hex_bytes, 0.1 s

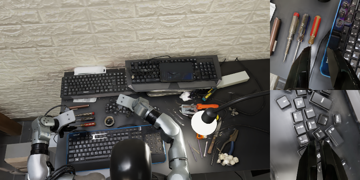R -45 982 431, -33 89 31, 40 -17 90, 4. L -293 917 320, 48 84 26, 36 8 -93, 22. Camera 1014, -2 88 48, 100 2 0

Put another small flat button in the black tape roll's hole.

88E720827834838855FFF800800800800800800BDB
